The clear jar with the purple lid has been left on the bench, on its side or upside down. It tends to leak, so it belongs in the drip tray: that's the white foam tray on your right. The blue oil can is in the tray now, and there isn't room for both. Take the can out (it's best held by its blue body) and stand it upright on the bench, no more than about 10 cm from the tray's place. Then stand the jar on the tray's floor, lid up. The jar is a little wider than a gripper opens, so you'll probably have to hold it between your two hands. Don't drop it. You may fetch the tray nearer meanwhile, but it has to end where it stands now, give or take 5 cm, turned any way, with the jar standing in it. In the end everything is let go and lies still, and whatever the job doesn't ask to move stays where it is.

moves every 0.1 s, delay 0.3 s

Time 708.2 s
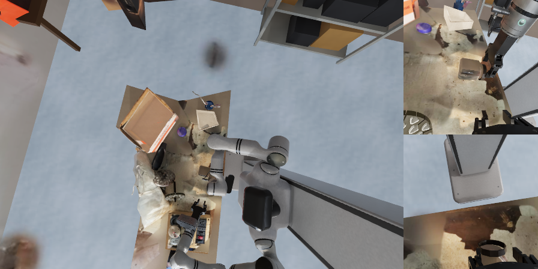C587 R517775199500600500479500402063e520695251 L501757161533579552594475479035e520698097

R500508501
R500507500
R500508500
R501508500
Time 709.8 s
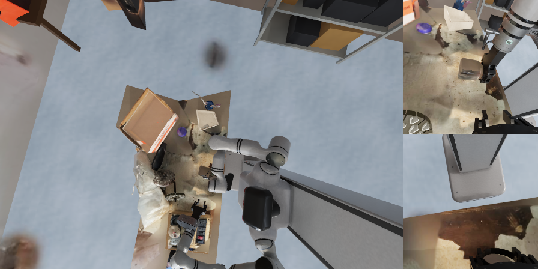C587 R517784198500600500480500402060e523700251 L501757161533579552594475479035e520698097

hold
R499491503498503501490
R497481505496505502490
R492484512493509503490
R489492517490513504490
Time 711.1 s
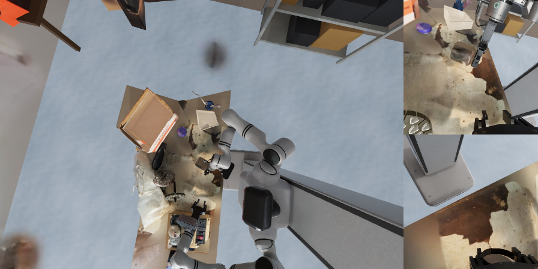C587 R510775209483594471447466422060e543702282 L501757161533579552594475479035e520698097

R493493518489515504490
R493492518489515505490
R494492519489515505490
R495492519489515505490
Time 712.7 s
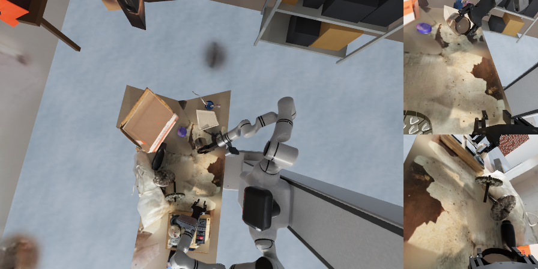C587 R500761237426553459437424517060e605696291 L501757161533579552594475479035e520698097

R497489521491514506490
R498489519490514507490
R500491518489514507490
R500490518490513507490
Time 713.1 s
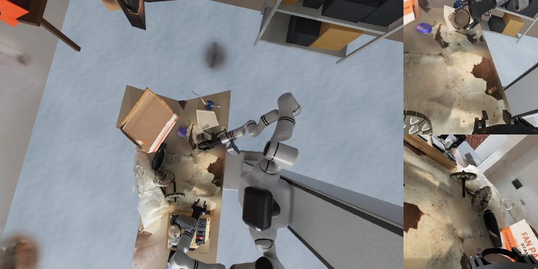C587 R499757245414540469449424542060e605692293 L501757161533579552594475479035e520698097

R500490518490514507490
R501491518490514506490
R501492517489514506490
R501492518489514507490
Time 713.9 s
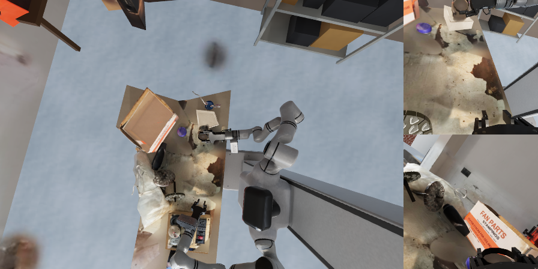C587 R500751261402517499488437577060e612699283 L501757161533579552594475479035e520698097

R503495519489514507490
R503495520490514508490
R503496520490515508490
R503497519489515507490
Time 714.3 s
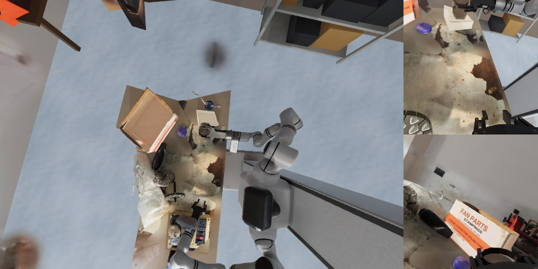C587 R501749269402509517510450586060e614706276 L501757161533579552594475479035e520698097

R503498519489514508490
R504498520489514508490
R504499519490514508490e498514475
R504499519490514508490e496514474
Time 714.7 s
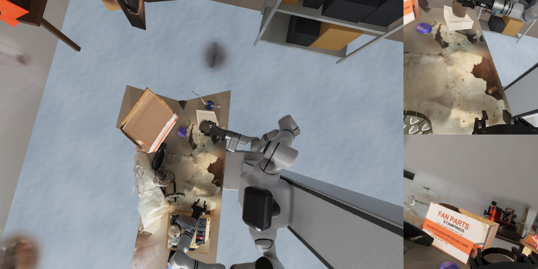C587 R502749277407503536533466588060e614712267 L501757161533579552594475479035e520698097

R504500517490513507490
R504500515492511507490
R503500512494509505490
R501499506496505503490
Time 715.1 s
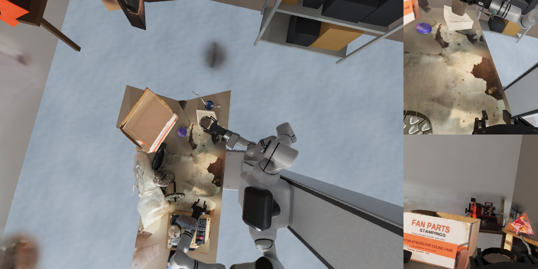C587 R504749285415500553552483584060e612717259 L501757161533579552594475479035e520698097

R500498504497504503490
R501499507497505503490
R502499508496506504490e492504502
R502499508496506504490e492504504
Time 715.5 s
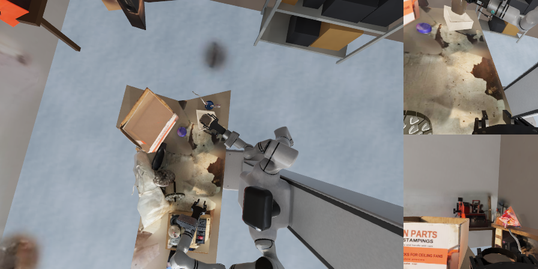C587 R505749289421500561561491579060e610719255 L501757161533579552594475479035e520698097

R500499506496505503490
R500500504497503502490
R500498502
R500498501
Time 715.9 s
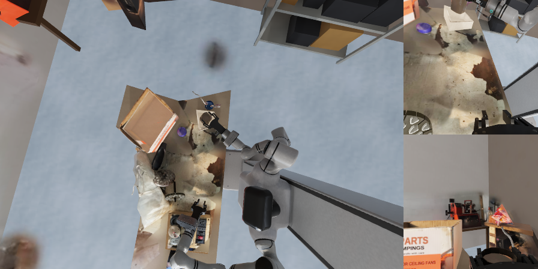C587 R506750292426500567567498574060e608721255 L501757161533579552594475479035e520698097

R500498501
R500498501
R500498501
R500498501
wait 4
R500512500
R500523500
R499518499
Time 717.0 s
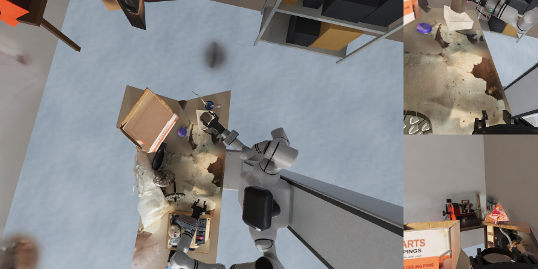C587 R506749292427500568568500573060e607722254 L501757161533579552594475479035e520698097

R498513498
R499515499e486505504
R499516498e485505505
R498511499
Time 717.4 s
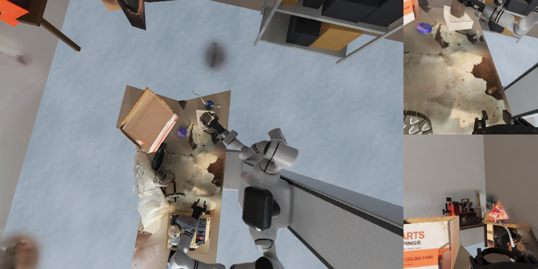C587 R506757293427500568568500573060e603723254 L501757161533579552594475479035e520698097

R499510499
R500509498
R500508499
R499505499e491502505
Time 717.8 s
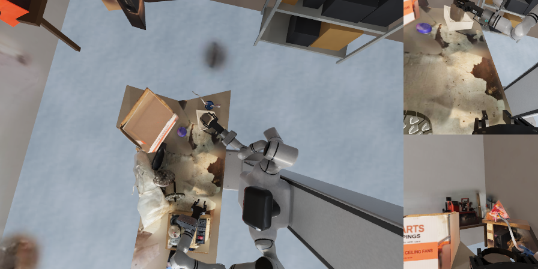C587 R506762293427500568568500573060e599725255 L501757161533579552594475479035e520698097

R499505499e490502506
R499507500
R500507500
R499504498
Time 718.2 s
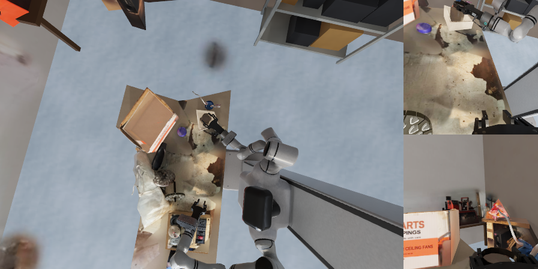C587 R506765292427500568568501573060e597726255 L501757161533579552594475479035e520698097

hold
hold
hold
hold
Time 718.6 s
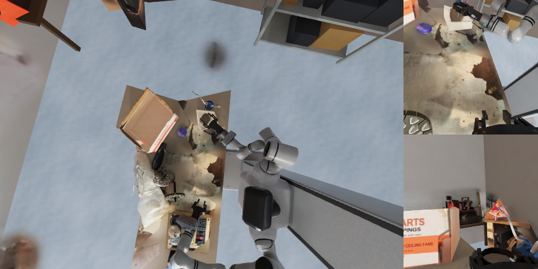C587 R506766292426500568568500574060e595726256 L501757161533579552594475479035e520698097

R500500500500500500514
R500500500500500500505
hold
hold
hold
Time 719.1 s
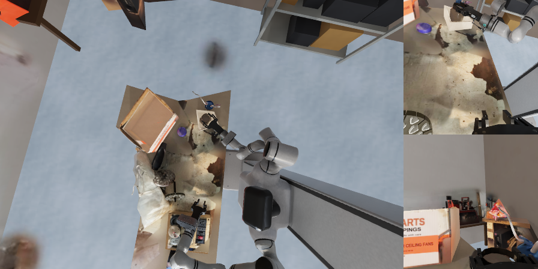C587 R506766292427500568568500573062e595726255 L501757161533579552594475479035e520698097

hold
R505492495
R511484490
R520479484
R526478480
R528478477
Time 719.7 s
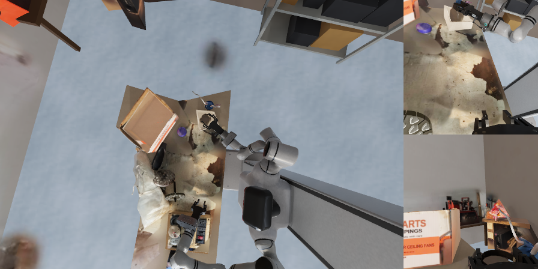C587 R507763290426500568568500574063e598725255 L501757161533579552594475479035e520698097

R529478477
R518488488e512493499
R507497498e502498503
hold
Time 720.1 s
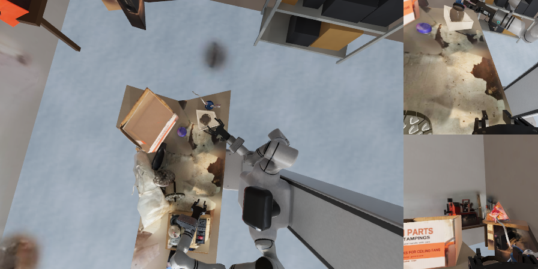C587 R518753280426500567567500574063e607722253 L501757161533579552594475479035e520698097

hold
hold
hold
hold
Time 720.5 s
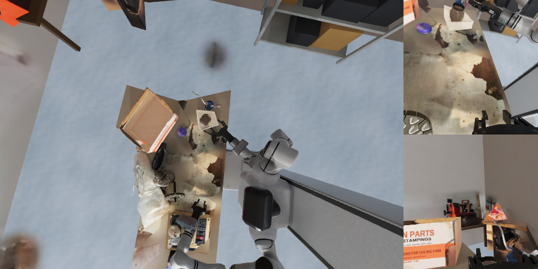C587 R520752279427500568568500573063e609720253 L501757161533579552594475479035e520698097

hold
hold
hold
hold
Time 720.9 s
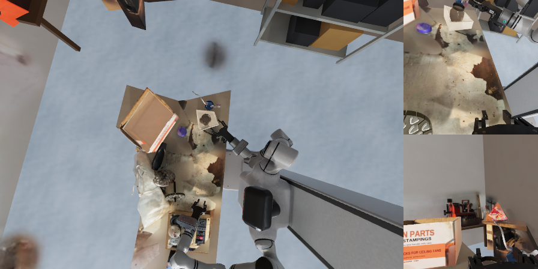C587 R520753279427500568568500573063e609720253 L501757161533579552594475479035e520698097

hold
hold
hold
hold
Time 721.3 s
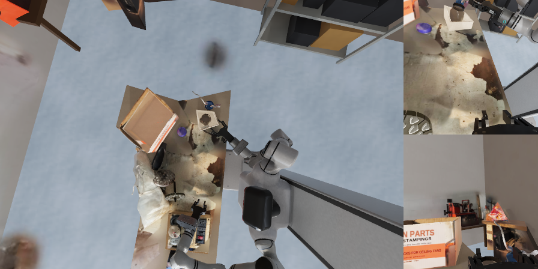C587 R520753279427500568568500573063e609720253 L501757161533579552594475479035e520698097

hold
hold
hold
hold
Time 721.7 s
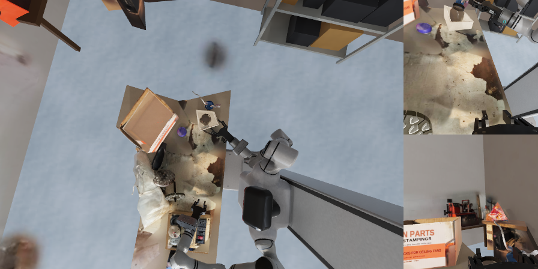C587 R520753279427500568568500573063e609720253 L501757161533579552594475479035e520698097

done
